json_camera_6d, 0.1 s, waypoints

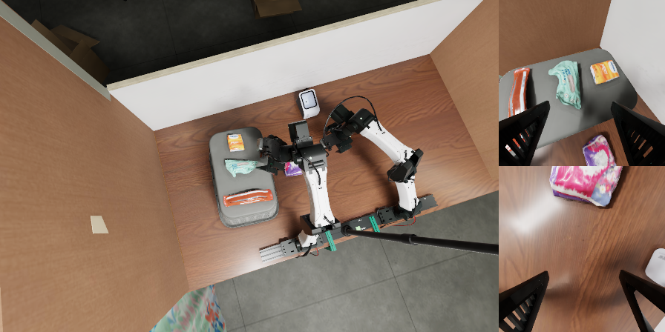R 398 -113 1117, -13 29 95, -49 -85 19, 92. L 41 -35 851, -76 5 65, 14 -96 23, 87. Camera 1190, 0 -22 -97
{"right": {"position": [0.398, -0.113, 1.117], "rotation": [-0.863, 0.438, -0.251, -0.488, -0.851, 0.195], "gripper": 0.092}, "left": {"position": [0.041, -0.035, 0.851], "rotation": [-0.635, -0.266, -0.725, 0.137, -0.963, 0.233], "gripper": 0.087}}

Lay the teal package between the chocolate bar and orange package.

{"right": {"position": [0.397, -0.113, 1.118], "rotation": [-0.868, 0.429, -0.249, -0.480, -0.854, 0.200], "gripper": 0.092}, "left": {"position": [0.099, -0.048, 0.847], "rotation": [-0.619, -0.380, -0.688, 0.309, -0.922, 0.231], "gripper": 0.087}}
